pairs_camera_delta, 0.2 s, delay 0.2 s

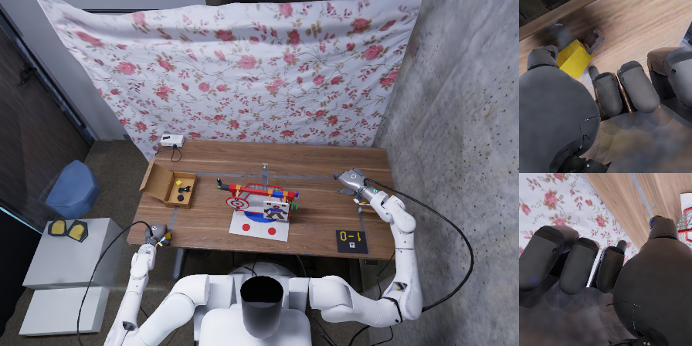R 362 52 1299, -11 17 98, 26 96 -14, 42, tips -43 -135 237, -42 -187 237, -13 -139 139, 5 -144 129, 24 -149 124. L -489 336 1481, -5 50 86, -42 -79 44, 48, tips -60 139 227, -61 198 227, -25 148 130, -6 152 122, 13 163 111. Camera 1426, -1 -57 -82

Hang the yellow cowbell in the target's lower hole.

R: position x=+0 y=+0 z=+0 grip=+3 thumb thumb_x=+0 thumb_y=+0 thumb_z=+0 index index_x=+0 index_y=+1 index_z=+0 | L: position x=+0 y=+4 z=+6 rotation rx=+0.0 ry=-0.1 rz=-0.3 grip=-48 thumb thumb_x=+5 thumb_y=+10 thumb_z=-2 index index_x=+5 index_y=-11 index_z=-2 middle middle_x=+0 middle_y=+0 middle_z=+0
